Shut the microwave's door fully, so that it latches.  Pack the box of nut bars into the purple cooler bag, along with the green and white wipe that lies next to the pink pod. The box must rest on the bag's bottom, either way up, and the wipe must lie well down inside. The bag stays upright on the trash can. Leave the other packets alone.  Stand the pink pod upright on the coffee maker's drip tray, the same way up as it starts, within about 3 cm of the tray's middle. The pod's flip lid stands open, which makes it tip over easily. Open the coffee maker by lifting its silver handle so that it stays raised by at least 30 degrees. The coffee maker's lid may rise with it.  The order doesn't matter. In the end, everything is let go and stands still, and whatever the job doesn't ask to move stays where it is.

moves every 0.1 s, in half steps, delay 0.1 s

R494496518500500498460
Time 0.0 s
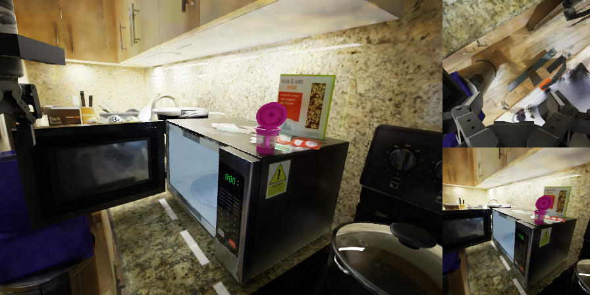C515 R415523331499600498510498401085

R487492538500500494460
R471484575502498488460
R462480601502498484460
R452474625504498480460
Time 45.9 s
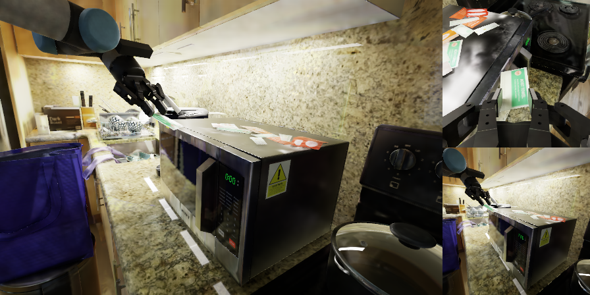C515 R454511390563567461447501415035

R355522553513496532490
R355524553511496534490
R353524553511496534490
R355524551509496534490
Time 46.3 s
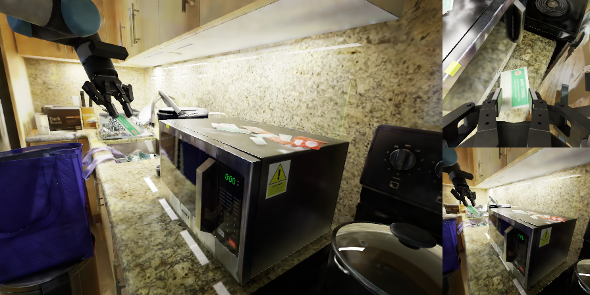C515 R427516400548582469450497413035

R355526551509498536490
R355528551507498536490
R353530551507498536490
R353532551503496536490
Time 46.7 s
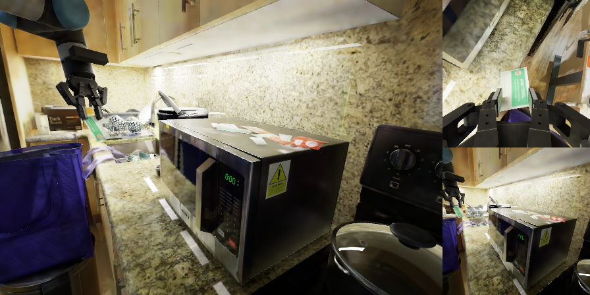C515 R400520409529592475453491412035

R353532549503496536490
R355536549501494536490
R355540545499494534490
R357552543495492532490
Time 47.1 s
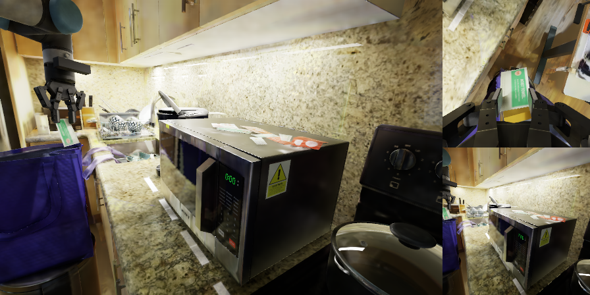C515 R374525418508597477459483410035

R359560539495490530490
R369578533493488526490
R375590528492484522490
R388606522488482516490
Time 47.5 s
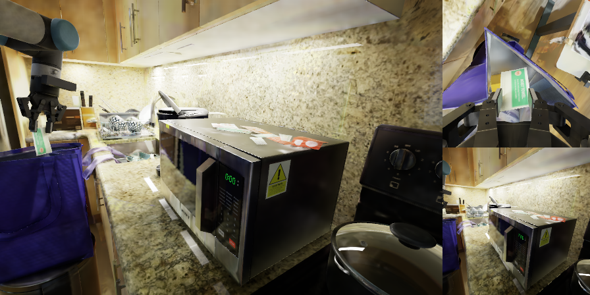C515 R349537424493596474469473409035

R394614516486482514490
R404624510486484510490
R410628506486486508490
R418634500488492508490
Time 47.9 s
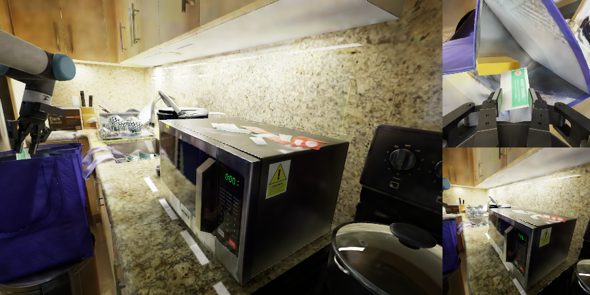C515 R330557427488593466482464409035

R424638497486498508490
R436644485486510510490
R446648479484518510490
R463652469486526506490
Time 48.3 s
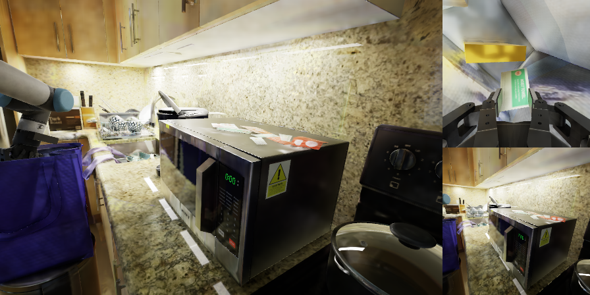C515 R317582426484589458483456412035

R473652469488528502490
R485646468496524492490
R491640474504516484490
R496620478510506478490
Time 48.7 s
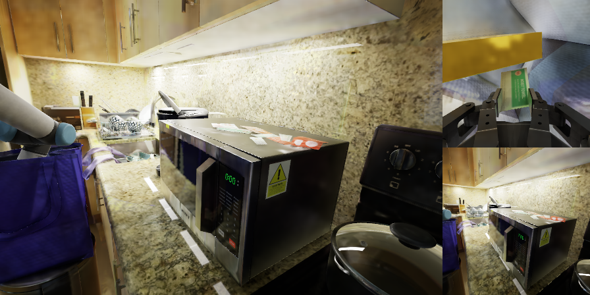C515 R312608421478588457470452418035

R498604482512502476490
R500572486508498480490
R500554488506498484490
R500528492502498492490
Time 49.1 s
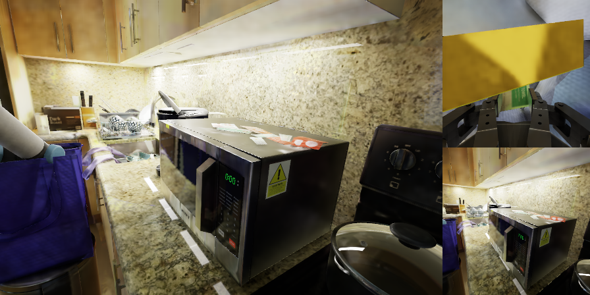C515 R312624418490593464463463415035

R500516494
R500506496
R500506496
R500506496
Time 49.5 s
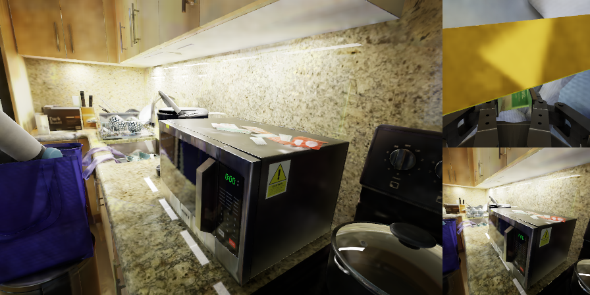C515 R312626418492593465463465414035

R500504498
hold
hold
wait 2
R500500500500502500520
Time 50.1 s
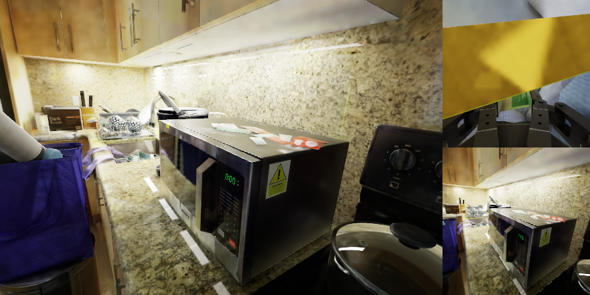C515 R312627418492593465462465414035

R500500500500502500520
R500500500500500500520
R500500500500500500513
hold
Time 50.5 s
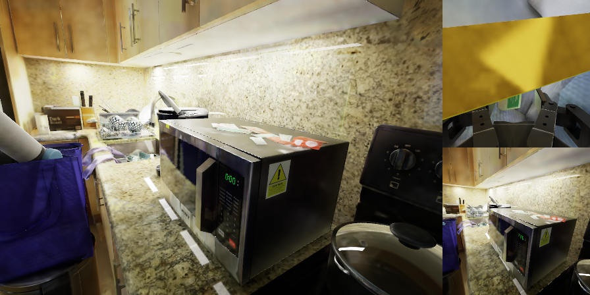C515 R312627418492593465462464415055

R500498502
R500480504498498508500
R500462506494498514500
R502420512489496526500
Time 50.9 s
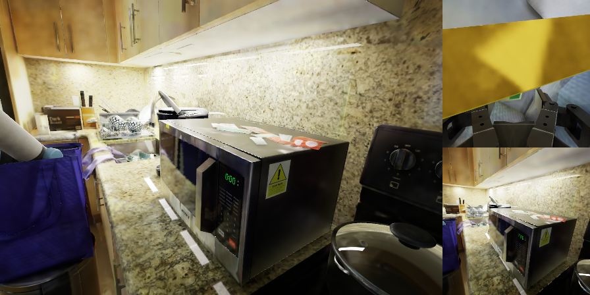C515 R312625418490593463463462415055

R504392518487494532500
R511366526493484526500
R515362528498476514500
R525360529506470500500
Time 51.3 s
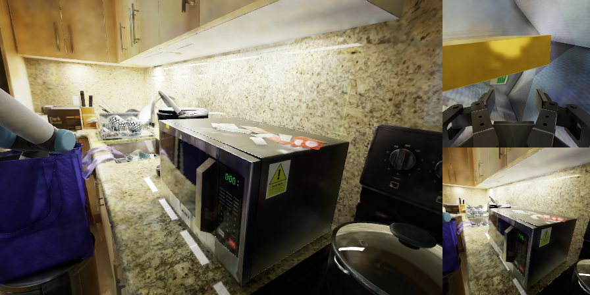C515 R313607420478587456476451416055

R531362527510468494500
R542364523512474490500
R548364519512482488500
R556368513512496490500
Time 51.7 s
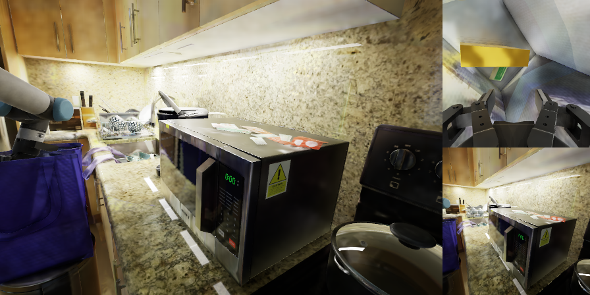C515 R319583424489590457490456411055

R562370509514504492500
R566374507512512496500
R568376505512516496500
R560394503510518498500
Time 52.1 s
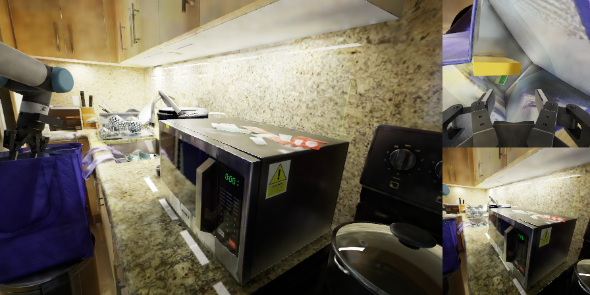C515 R330561426492593464485463408055

R552410501510516498500
R536438501508512498500
R526454501506508498500
R512476502
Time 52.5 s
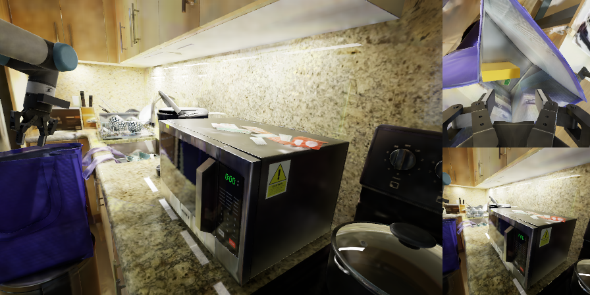C515 R339547426490595469477468408055

R506486502
R502492500
R500494500
R500494500
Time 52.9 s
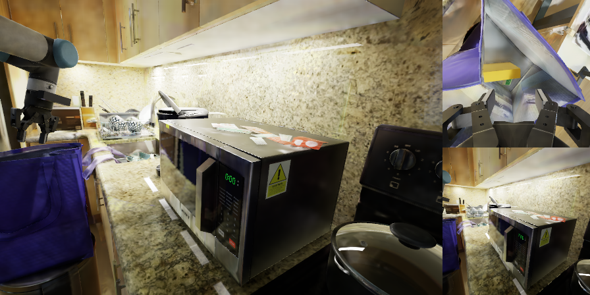C515 R340545426490595470476469408055

hold
hold
hold
hold
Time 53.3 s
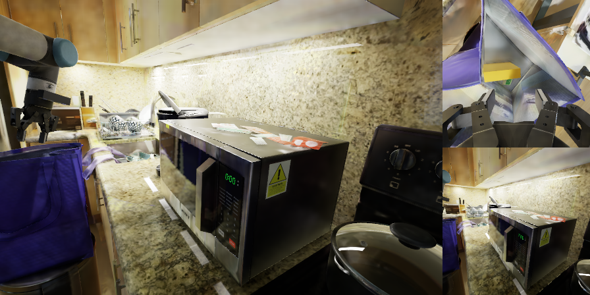C515 R340545426490595471475469408055

hold
hold
hold
hold
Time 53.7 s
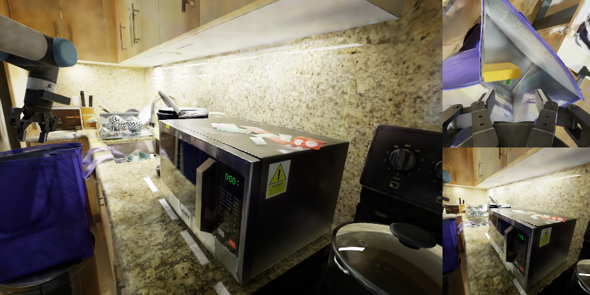C515 R340545426490595471475469408055

hold
hold
hold
hold
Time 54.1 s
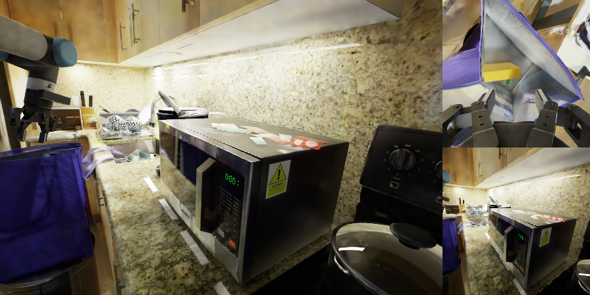C515 R340545426490595471475469408055

done
